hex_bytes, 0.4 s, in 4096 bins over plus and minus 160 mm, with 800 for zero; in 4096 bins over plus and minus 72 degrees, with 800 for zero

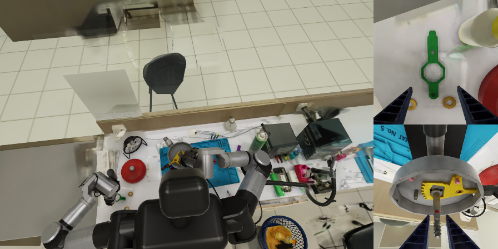R -45 1074 439, -32 85 42, -78 1 -62, 25. L -447 1261 265, -16 99 2, 16 0 99, 69. Camera 1323, -2 86 51, 100 2 0

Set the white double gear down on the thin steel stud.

9C35D26B781888F7F6BF080080080080080080054F
